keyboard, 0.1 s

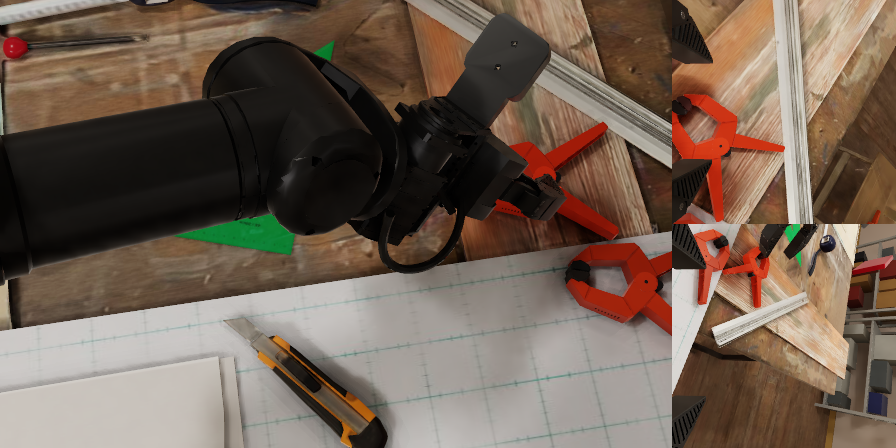R 460 622 213, -46 55 70, 84 2 54, 108. L 155 749 340, 38 83 41, 74 0 -67, 88. Camera 814, 0 94 34, 100 0 0

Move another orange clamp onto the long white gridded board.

L> d2 s2
